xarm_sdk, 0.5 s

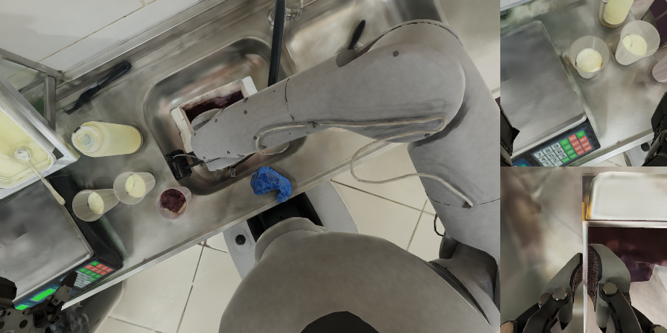R 336 75 141, 4 17 -98, 100 -6 3, 4. L 251 452 390, 73 -30 -61, -37 -93 1, 121. Camera 290 -13 889, -7 4 -100, -44 -90 0
right.set_servo_cartesian([336.5, 75.2, 141.0, 178.2, -9.8, 87.1])
right.set_gripper_position(25)
left.set_servo_cartesian([250.7, 452.3, 389.8, 179.1, -52.1, -20.8])
left.set_gripper_position(850)

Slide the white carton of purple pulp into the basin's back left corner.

right.set_servo_cartesian([354.1, 95.7, 145.3, 177.4, -13.7, 87.5])
right.set_gripper_position(0)
